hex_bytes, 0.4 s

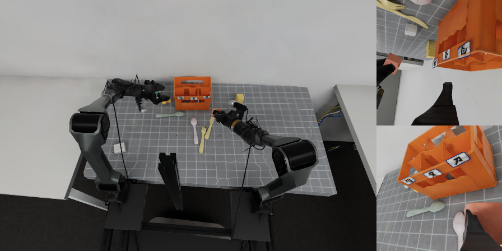R 144 800 513, -48 47 74, 77 63 11, 28. L -106 755 594, 79 52 32, -41 6 91, 59. Camera 941, 0 87 49, 100 -1 0

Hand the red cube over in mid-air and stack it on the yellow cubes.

8C199A8895EC7B26BFFFF931A3A97773F93B647658
